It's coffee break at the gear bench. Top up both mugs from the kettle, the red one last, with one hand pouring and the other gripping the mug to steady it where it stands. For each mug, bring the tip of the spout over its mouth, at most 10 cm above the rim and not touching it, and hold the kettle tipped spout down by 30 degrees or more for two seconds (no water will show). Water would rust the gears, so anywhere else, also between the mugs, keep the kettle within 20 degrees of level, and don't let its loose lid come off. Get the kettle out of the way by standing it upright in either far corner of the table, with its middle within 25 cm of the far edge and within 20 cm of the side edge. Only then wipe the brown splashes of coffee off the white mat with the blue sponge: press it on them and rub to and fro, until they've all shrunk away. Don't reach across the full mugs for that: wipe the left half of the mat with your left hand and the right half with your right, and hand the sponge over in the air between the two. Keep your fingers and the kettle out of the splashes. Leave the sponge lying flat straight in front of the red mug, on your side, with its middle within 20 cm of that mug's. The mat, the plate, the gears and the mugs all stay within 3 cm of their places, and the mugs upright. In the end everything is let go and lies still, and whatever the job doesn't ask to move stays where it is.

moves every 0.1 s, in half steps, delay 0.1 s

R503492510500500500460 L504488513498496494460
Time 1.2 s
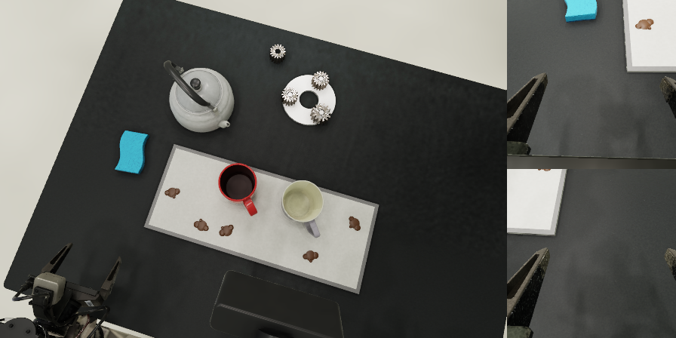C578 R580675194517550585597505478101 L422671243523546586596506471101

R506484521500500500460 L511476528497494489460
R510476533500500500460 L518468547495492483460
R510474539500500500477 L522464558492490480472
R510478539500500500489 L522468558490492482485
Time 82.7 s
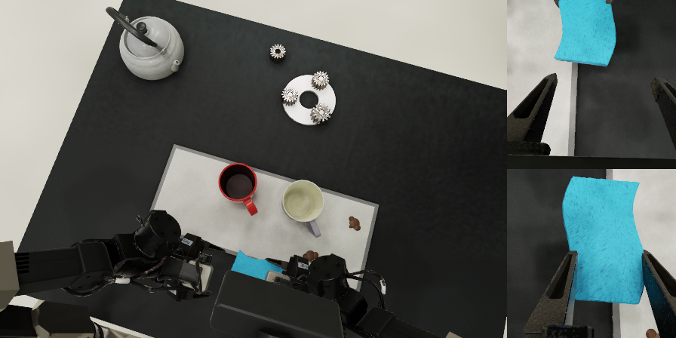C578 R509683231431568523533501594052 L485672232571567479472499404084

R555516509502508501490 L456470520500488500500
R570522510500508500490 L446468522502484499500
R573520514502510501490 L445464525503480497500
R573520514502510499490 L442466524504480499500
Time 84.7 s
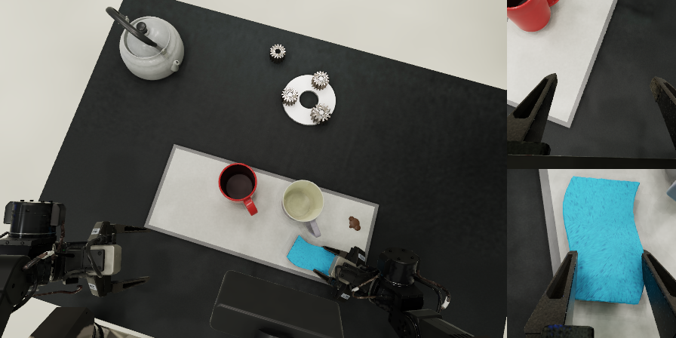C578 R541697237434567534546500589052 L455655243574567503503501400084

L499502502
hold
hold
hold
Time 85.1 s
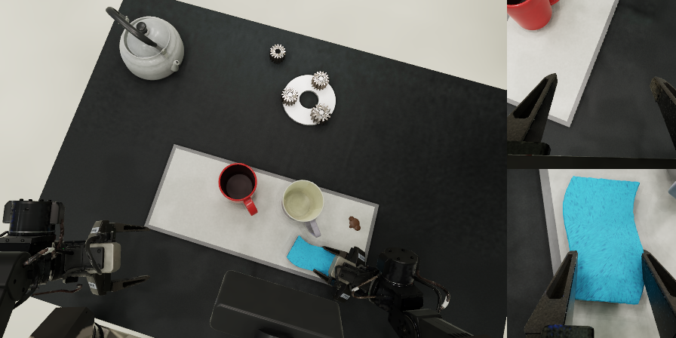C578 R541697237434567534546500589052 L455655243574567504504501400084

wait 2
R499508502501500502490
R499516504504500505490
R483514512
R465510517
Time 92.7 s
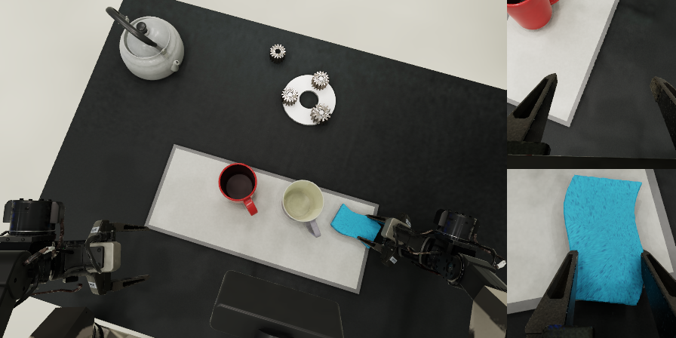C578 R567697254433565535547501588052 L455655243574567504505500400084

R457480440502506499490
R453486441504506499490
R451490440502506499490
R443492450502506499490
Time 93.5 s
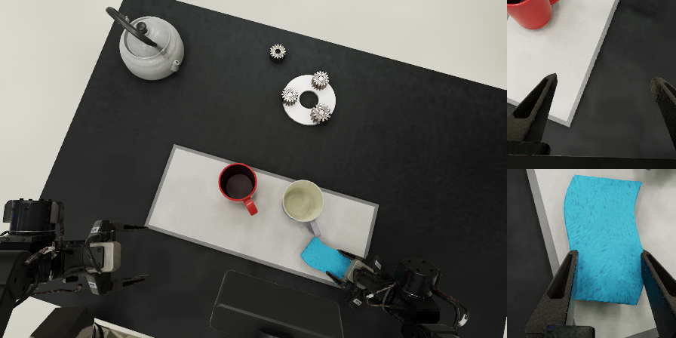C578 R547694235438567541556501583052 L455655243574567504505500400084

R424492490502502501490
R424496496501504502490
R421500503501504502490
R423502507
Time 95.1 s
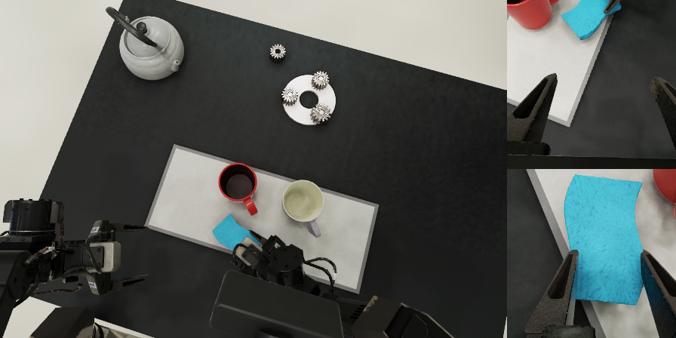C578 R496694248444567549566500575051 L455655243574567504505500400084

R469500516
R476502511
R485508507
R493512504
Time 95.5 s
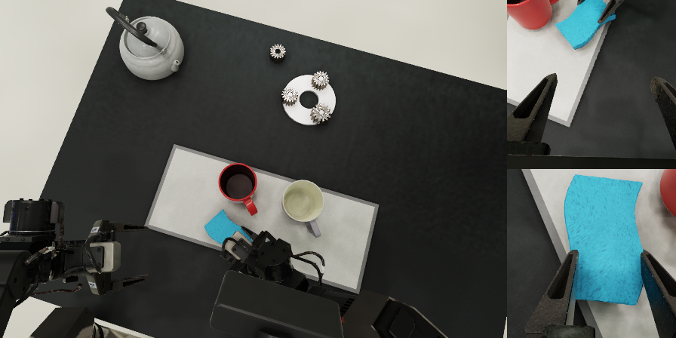C578 R492694250444567549566500575051 L455655243574567504505500400084

R495516504
R495514506
R497516505
R499510504
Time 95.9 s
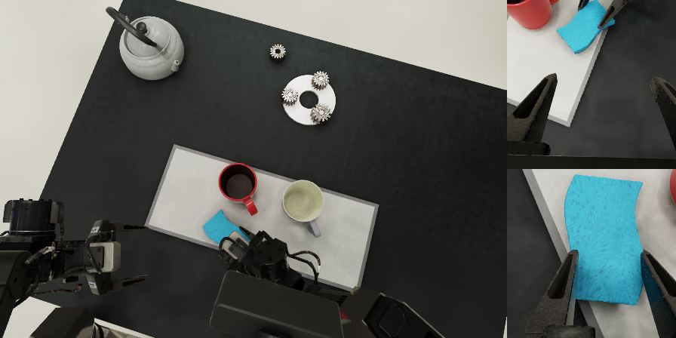C578 R490697250444567549566501575051 L455655243574567504505500400084

R501506502
hold
hold
hold
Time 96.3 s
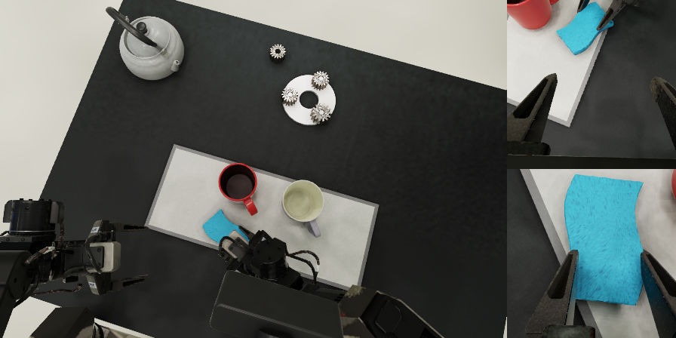C578 R490698251444567549567501575051 L455655243574567504505500400084

hold
R501500502500502500530
R501500502500502500530
R500500500501500498524
R500500500499500498506
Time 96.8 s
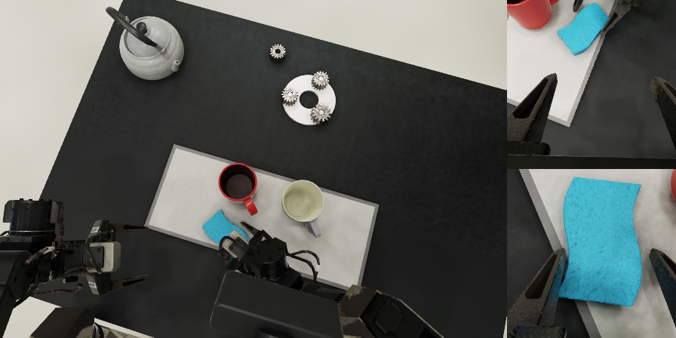C578 R490698251445567549567500574077 L455655243574567504505500400084

hold
hold
hold
R505492496
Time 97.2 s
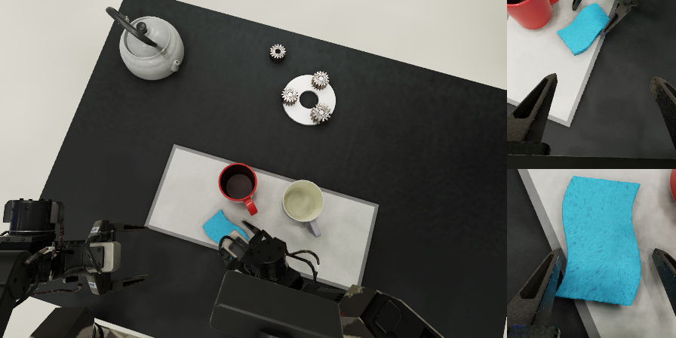C578 R490698251445567549567500574080 L455655243574567504505500400084

R508484493
R518464484
R528444475
R536428468
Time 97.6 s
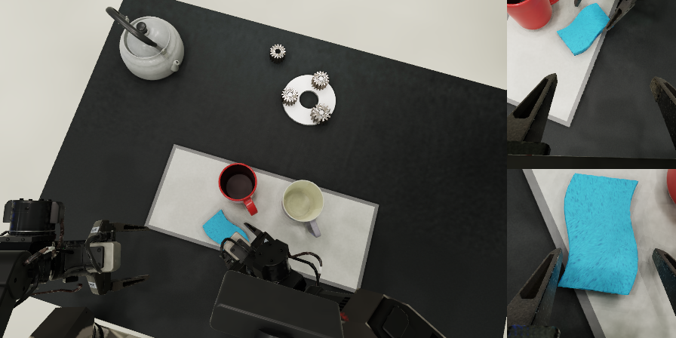C578 R492695249446568549567500575080 L455655243574567504505500400084

R542420466
R547414463
R551410460
R552410457
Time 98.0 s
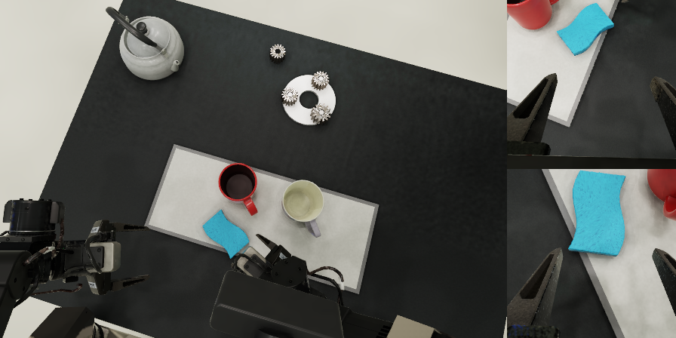C578 R500682242446569548567500575080 L455655243574567504505500400084

R552410457
R549418462
R544424466
R531444478
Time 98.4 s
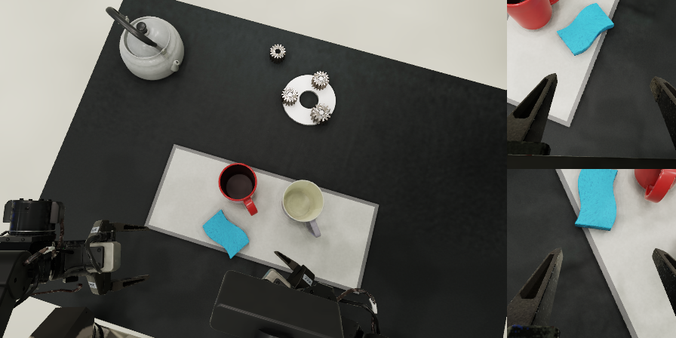C578 R509668233446569548566500575080 L455655243574567504505500400084

R519460488
R511480495
R505490496
R502494501
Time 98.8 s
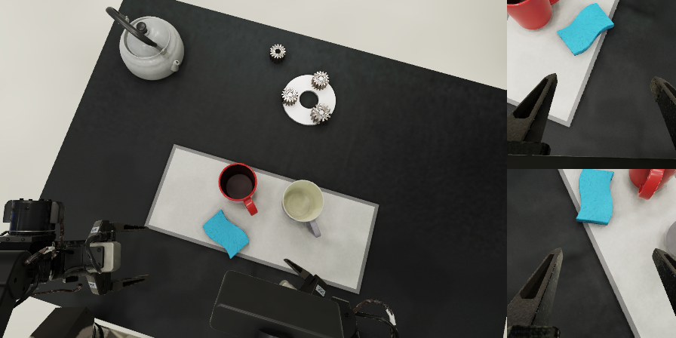C578 R512662231445568549566500575080 L455655243574567504505500400084

R502496501
R502496501
R502496499
hold
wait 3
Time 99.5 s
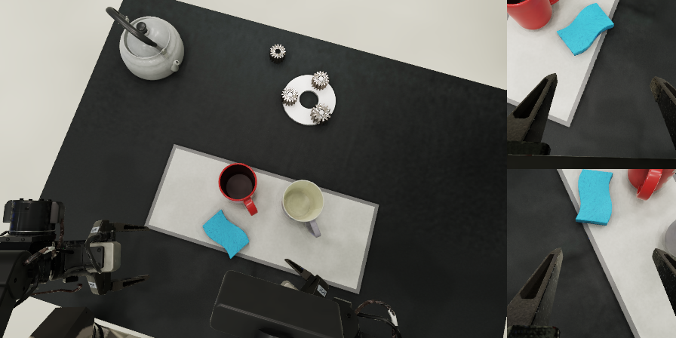C578 R512662231445568549567500575080 L455655243574567504505500400084

hold
hold
hold
hold
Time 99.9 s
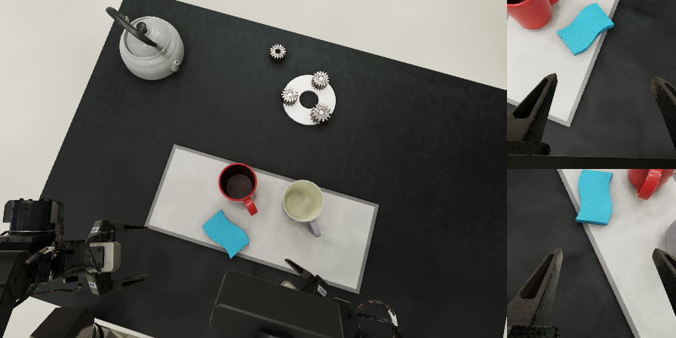C578 R512661231445568549567500574080 L455655243574567504505500400084

hold
hold
hold
hold
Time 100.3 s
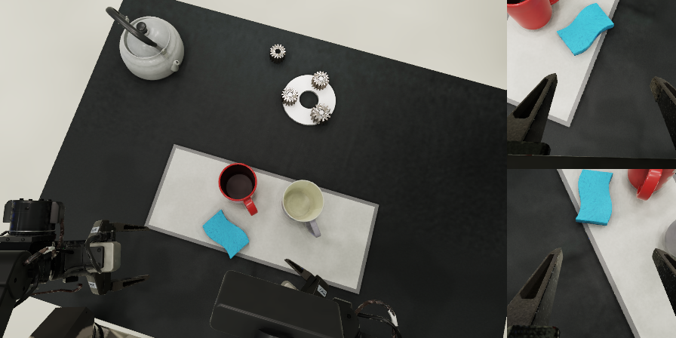C578 R512661231445568549567500574080 L455655243574567504505500400084

hold
hold
hold
hold
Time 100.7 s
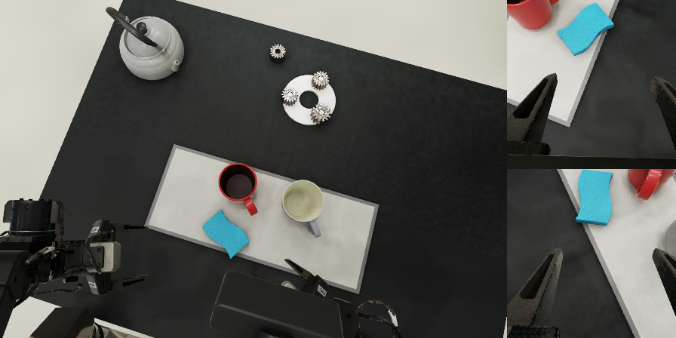C578 R512661231445568549567500574080 L455655243574567504505500400084

done
